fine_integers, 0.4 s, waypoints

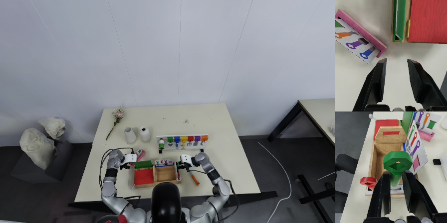R 287 -66 144, -4 86 -51, 100 4 -1, 14. L 319 249 115, 3 -23 -97, -100 -7 -1, 30. Camera -54 -19 1076, 65 0 -76, -4 -100 -3
28697,-6633,14400,-15588,-16124,-8783,1357,31871,24912,11484,21800,-20314,2711,2978

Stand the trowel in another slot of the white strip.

28669,-6465,13409,-15545,-16190,-8760,0,31764,24960,11503,21783,-20290,2674,2998
